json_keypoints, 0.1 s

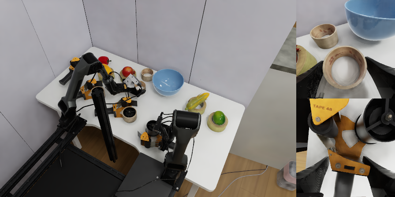R 141 -186 32, -4 31 -95, 99 11 -1, 80. L 421 122 36, 78 -34 -52, -39 -92 0, 96. Camera -435 -399 1144, 56 30 -77, 48 -88 1
{"right": {"points": [145.8, -222.9, 145.9, 90.9, -192.0, 32.1, 190.6, -180.5, 31.3]}, "left": {"points": [327.6, 162.8, 98.5, 398.6, 69.3, 35.8, 444.3, 175.4, 35.5]}}

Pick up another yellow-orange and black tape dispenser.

{"right": {"points": [146.9, -223.9, 156.7, 93.1, -191.8, 42.7, 193.2, -181.7, 42.6]}, "left": {"points": [326.8, 162.6, 112.1, 397.6, 68.5, 49.3, 443.7, 175.8, 49.0]}}
